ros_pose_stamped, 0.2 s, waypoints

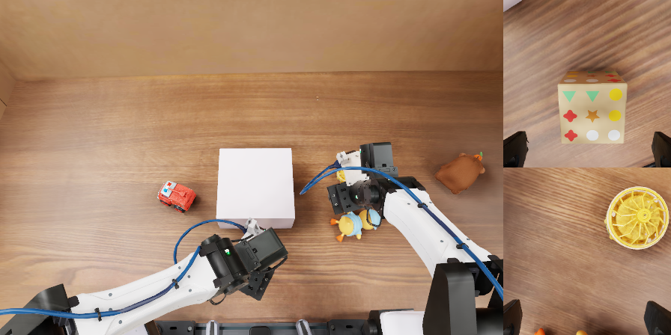R 321 -217 67, 35 10 -93, 29 -96 0, 79. L 137 37 80, 14 -7 -99, -48 -88 0, 82. Camera 29 6 850, 43 1 -91, -1 -100 -2
right_pose: {position: {x: 0.3211, y: -0.2172, z: 0.0671}, orientation: {x: -0.972, y: -0.145, z: -0.183, w: 0.026}}
right_gripper: {position: 0.0789}
left_pose: {position: {x: 0.1370, y: 0.0371, z: 0.0801}, orientation: {x: 0.966, y: -0.247, z: 0.077, w: 0.019}}
left_gripper: {position: 0.0817}

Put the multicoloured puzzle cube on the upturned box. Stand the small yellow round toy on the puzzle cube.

right_pose: {position: {x: 0.3261, y: -0.2222, z: 0.0721}, orientation: {x: -0.972, y: -0.147, z: -0.184, w: 0.028}}
right_gripper: {position: 0.0803}
left_pose: {position: {x: 0.1370, y: 0.0371, z: 0.0701}, orientation: {x: 0.966, y: -0.246, z: 0.077, w: 0.020}}
left_gripper: {position: 0.0828}
